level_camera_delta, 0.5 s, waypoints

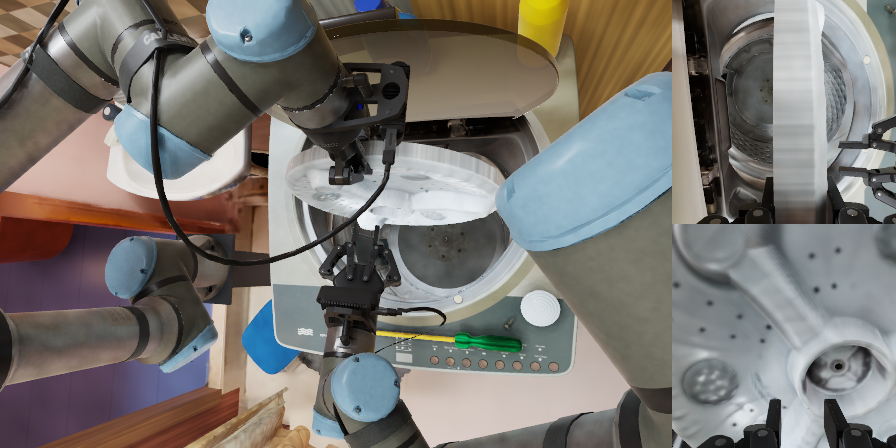R -220 723 74, 4 38 93, 98 16 -10, 32. L -177 577 165, -1 99 -13, -8 -13 -99, 31. Camera 856, -35 93 12, 93 36 0

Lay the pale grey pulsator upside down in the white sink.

R500500500500500500500 L378350522505498500469
